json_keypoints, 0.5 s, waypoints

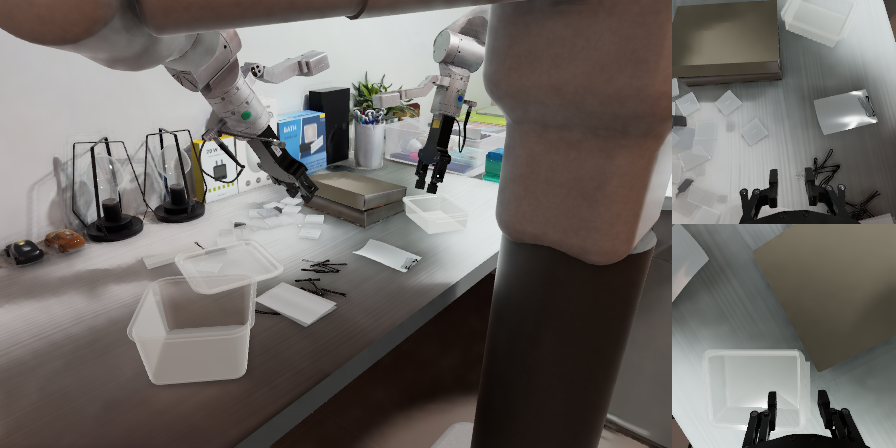R 325 -187 63, 2 29 -96, 86 -50 -14, 42. L 364 123 116, -2 -57 -82, -100 5 0, 27. Camera -161 605 361, 62 -68 -39, -73 -68 0
{"right": {"points": [322.2, -221.9, 177.4, 298.1, -171.3, 66.9, 351.0, -202.0, 58.5]}, "left": {"points": [366.3, 191.4, 214.8, 339.8, 123.8, 116.3, 387.2, 121.5, 116.5]}}

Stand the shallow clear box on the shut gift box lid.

{"right": {"points": [322.1, -222.2, 139.5, 297.4, -171.6, 29.0, 350.9, -202.7, 20.5]}, "left": {"points": [366.4, 191.4, 214.7, 339.5, 123.8, 116.3, 387.5, 121.5, 116.5]}}
